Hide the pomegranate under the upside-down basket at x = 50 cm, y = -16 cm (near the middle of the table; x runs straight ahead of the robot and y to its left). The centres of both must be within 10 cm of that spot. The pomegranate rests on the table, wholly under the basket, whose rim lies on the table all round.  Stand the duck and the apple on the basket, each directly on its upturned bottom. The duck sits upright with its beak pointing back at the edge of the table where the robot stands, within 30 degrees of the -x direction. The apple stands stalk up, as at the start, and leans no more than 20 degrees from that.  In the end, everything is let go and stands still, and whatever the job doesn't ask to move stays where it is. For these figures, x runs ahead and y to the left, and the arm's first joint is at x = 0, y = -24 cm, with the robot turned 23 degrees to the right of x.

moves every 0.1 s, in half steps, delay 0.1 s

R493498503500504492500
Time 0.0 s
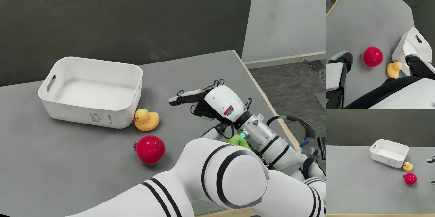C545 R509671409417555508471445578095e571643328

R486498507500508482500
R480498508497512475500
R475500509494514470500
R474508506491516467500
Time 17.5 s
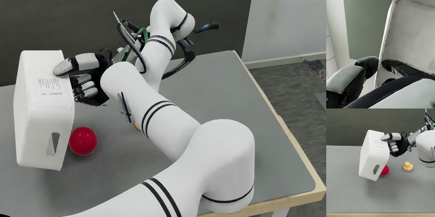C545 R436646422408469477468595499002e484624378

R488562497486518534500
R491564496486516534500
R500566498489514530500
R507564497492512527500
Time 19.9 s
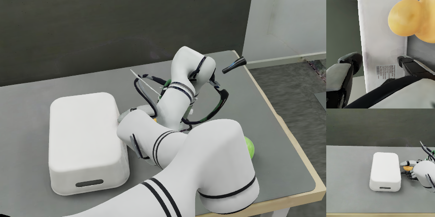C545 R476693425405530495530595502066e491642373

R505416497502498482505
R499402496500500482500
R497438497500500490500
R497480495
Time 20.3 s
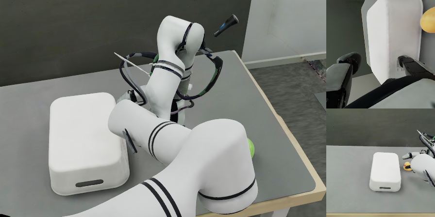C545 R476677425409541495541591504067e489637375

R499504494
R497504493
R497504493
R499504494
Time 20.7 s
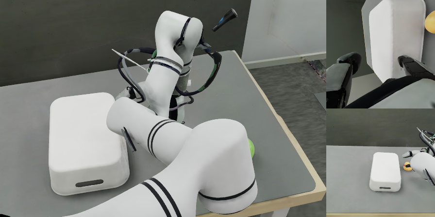C545 R476677425409541495541591503067e488636375

R498502498
hold
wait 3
R518496502506496493505
R534494504513492489505
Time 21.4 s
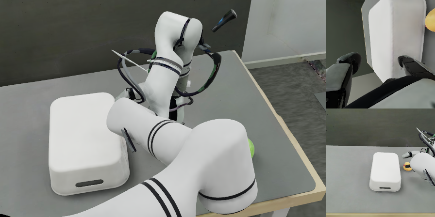C545 R477677424410542493542591505068e489637375

R552490507518492482507
R561488510523490479506
R566482509526490477507e495506493
R568482509526490477506e494504492
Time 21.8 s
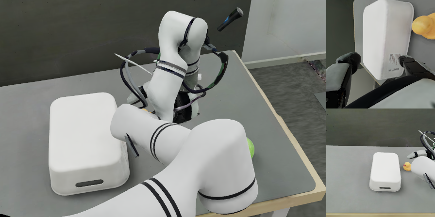C545 R489675425417556493553582522071e490639375

R566480509523494479508
R569482505521494478507
R569488501517492477508
R568490499517492477507
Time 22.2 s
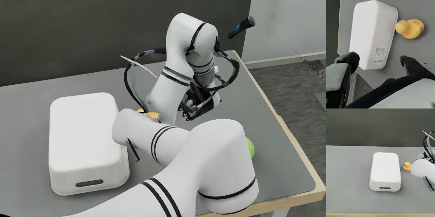C545 R502672426427569497563568537075e491641373

R568494497515494477508e510514494
R569498495512494476507e508514494
R568502491509494477508
R570504489507494477506
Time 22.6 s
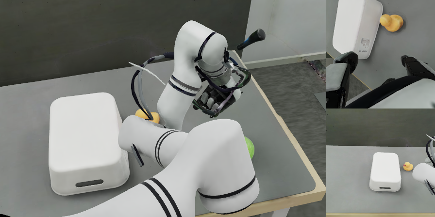C545 R516672425440580499571554546079e495645372

R568506489505494477507
R567508486504494474506
R565510484502492474508
R565512484500492473507
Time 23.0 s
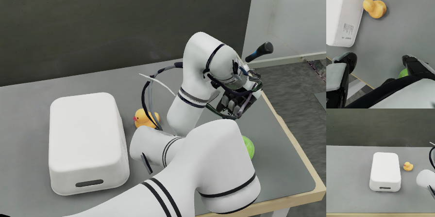C545 R527673422453588498576541550082e500650370

R564518481498492473507
R564522480498490473506
R538514488500494484505
R531514491501496486506
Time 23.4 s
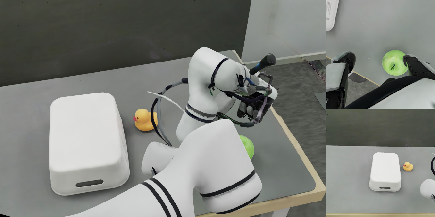C545 R540677418471595494579527555086e506656365

R533518489499494485506
R534522485497494485505
R520512492500496492500
R513510495500498492505
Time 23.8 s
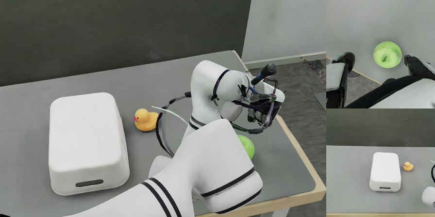C545 R546680416479597493579521557088e508660360

R516512493500498492505
R516512493500496492505
R513510495499496494500
R512508494
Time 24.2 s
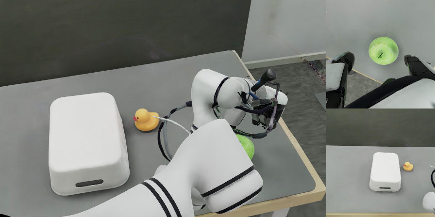C545 R549683415484598492579517559090e509662357

R510508494499498496500
R512508494499498494500
R509508496499498494500
R505504497
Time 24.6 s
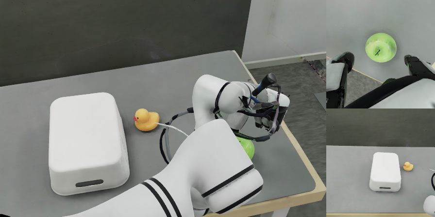C545 R551685414488599491579515560090e510664354

hold
hold
hold
R498514502
R498526502
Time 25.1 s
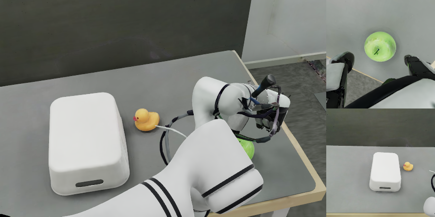C545 R551685414489599491579514560090e510664352

R497544497
R497550497
R493556494
R495556495
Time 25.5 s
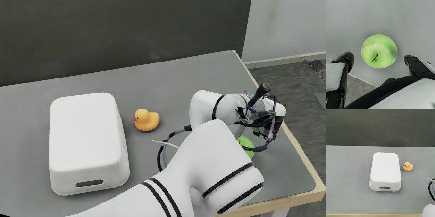C545 R550695414489599492579514560090e509667345

R495548493
R497540493
R501522496500500500465
R503508497500500500465
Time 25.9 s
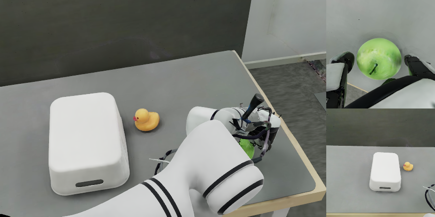C545 R549702413489599491578515560084e508668339

R502500500500500500476
R500500500500500500483
R500500500500500500483
R500500500500500500484
R500482500
R500464500
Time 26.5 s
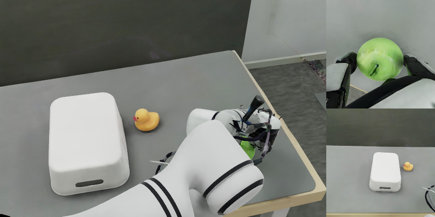C545 R549702412489599490578515560078e509668340

R499442504
R499434504
R499458504
R500486502
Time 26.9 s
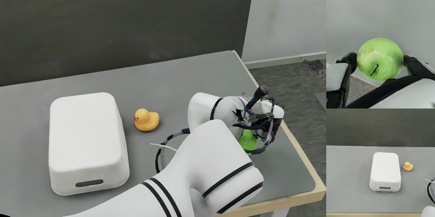C545 R549691413489599492578514560078e509667345

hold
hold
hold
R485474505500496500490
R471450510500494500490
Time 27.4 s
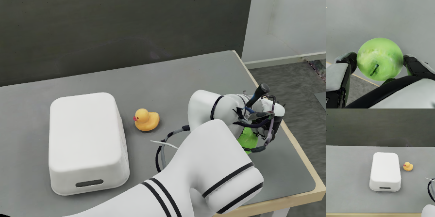C545 R548690412489599490578515561078e508665349

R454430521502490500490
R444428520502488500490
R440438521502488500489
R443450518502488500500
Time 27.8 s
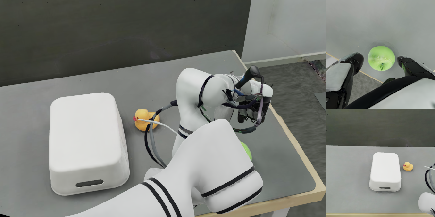C545 R538676417490599490573514567060e504661358

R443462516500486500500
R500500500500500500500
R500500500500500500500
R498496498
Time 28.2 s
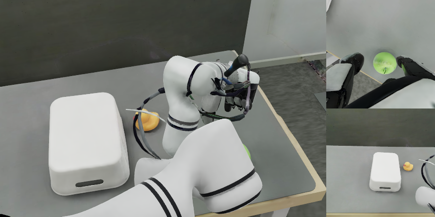C545 R533673418490599490570514570060e501658361

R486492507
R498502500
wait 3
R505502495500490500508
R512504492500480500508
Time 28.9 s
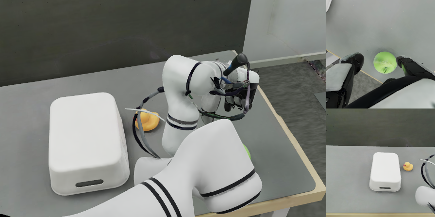C545 R533672418491599490568514572060e502658361

R521508490500474500515
R523510489500468502514
R525512487502464502520
R525514487502464502516
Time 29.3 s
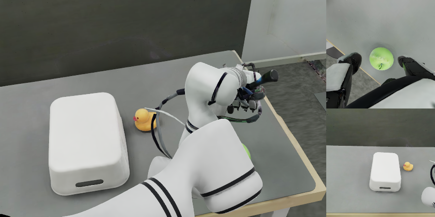C545 R537675416494599487549514586071e510660361

R523516487502464502518
R523516487500464500513
R523516489500468500513
R519516490500472502510
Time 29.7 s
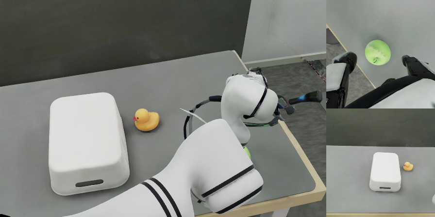C545 R542678413498599486525514596084e520662358

R516514491500478502508e543506483
R512512492500482502507e536506484
R512510494500484500506
R512508494500484500505
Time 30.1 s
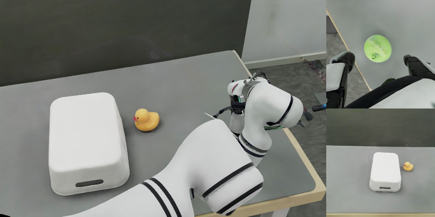C545 R544680412499599486511514598089e527663356

R512508494500484500500
R512510494500486500500
R505506497500492500500
Re512502492
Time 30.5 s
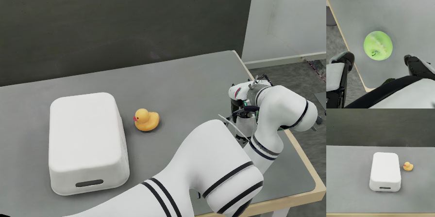C545 R546682411500599486502514599090e530663355

Re510502494
hold
hold
hold
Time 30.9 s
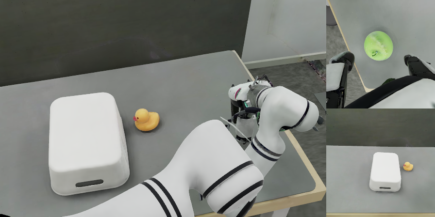C545 R546682411500599486502514599090e530663353

R503516497500502502500
R504532493499502506500
R501550488498502508500
R500558490501502506500
R496566489
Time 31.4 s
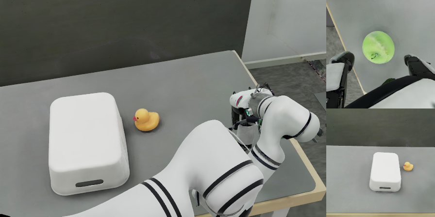C545 R547691410497599486502514599090e527666348

R496566489e477518446
R496556491e486514452
R500544492
R498522498500500500466
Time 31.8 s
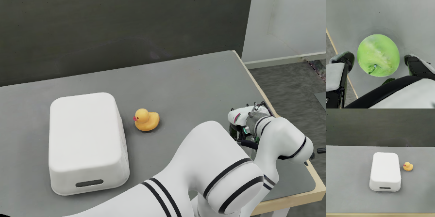C545 R546702408497599486502514599090e523669340

R498508498500502502466
R500502500500502500475
R500502500500500500488
R500502498500500500489
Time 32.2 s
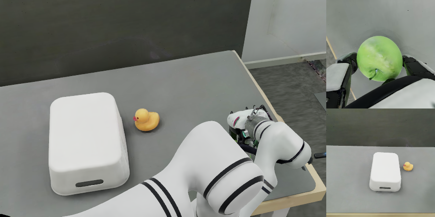C545 R546703408496599486503514599073e523669339

R498502498500500500489
R500484498
R500464498
R503442503
R501434504
